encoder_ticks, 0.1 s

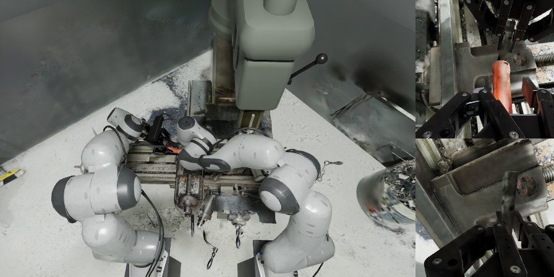R joints 15 21 31 -112 -17 134 -10, 461 133 176, 9 5 -100, -91 40 -6, 16. L joints -1 3 9 -131 -47 114 -43, 483 220 214, -6 -67 -74, -99 16 -6, 43. Camera -86 24 1263, 51 1 -86, 3 -100 1
2220,2290,2396,774,1849,3577,1935,16,2036,2078,2146,553,1514,3340,1558,43

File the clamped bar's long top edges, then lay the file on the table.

2220,2290,2396,774,1849,3577,1935,0,2028,2089,2137,541,1497,3368,1567,44
